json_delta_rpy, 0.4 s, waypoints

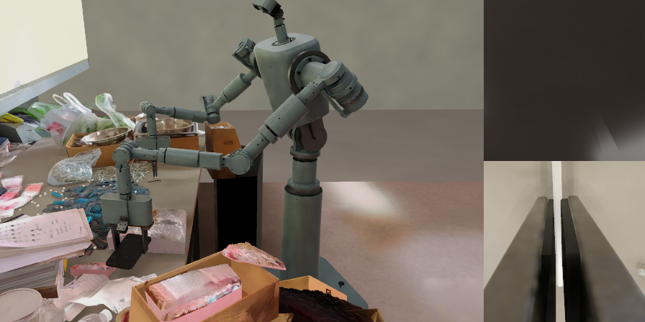R 520 -449 20, -1 1 -100, 99 -16 -1, 2. L 708 281 65, -1 1 -100, 87 -49 -1, 86. Base. Head -6 55. Camera 791 1600 821, -31 -89 -34, -95 33 0

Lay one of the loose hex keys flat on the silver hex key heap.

{"right": {"position": {"x": 1.9, "y": -0.7, "z": 34.0}, "rotation": {"roll": 0.0, "pitch": -0.5, "yaw": -0.8}, "grip": 0.00}, "left": {"position": {"x": 0.7, "y": -0.8, "z": 0.8}, "rotation": {"roll": 0.1, "pitch": -0.4, "yaw": 0.7}, "grip": 0.79}}
